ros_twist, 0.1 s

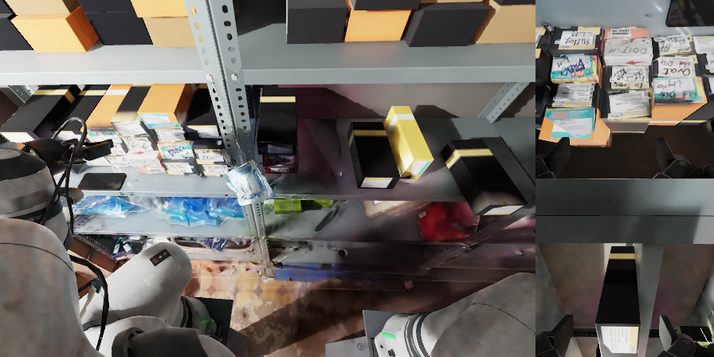R 321 -725 30, 86 51 0, 0 0 -100, 89. L 350 520 278, 84 -1 -54, 0 100 0, 89. Camera -46 39 711, 58 7 -81, 8 -100 -4

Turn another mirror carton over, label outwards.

right_twist: {linear: {x: 0.082, y: 0.112, z: 0.000}, angular: {x: -0.02, y: 0.02, z: 0.01}}
right_gripper: {position: 0.089}
left_twist: {linear: {x: 0.000, y: 0.000, z: 0.000}, angular: {x: 0.00, y: 0.00, z: 0.00}}
left_gripper: {position: 0.089}
